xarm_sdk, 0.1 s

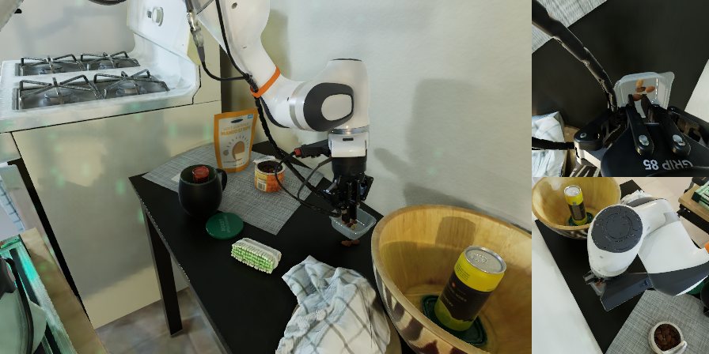R 650 -184 42, -4 -24 -97, 97 -24 2, 20. Camera 95 -437 502, 61 58 -54, 71 -70 5
arm.set_servo_cartesian([650.0, -184.0, 41.7, 178.6, 14.2, 75.9])
arm.set_gripper_position(191)

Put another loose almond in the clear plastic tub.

arm.set_servo_cartesian([659.1, -191.3, 34.3, 177.0, 13.9, 77.1])
arm.set_gripper_position(2)
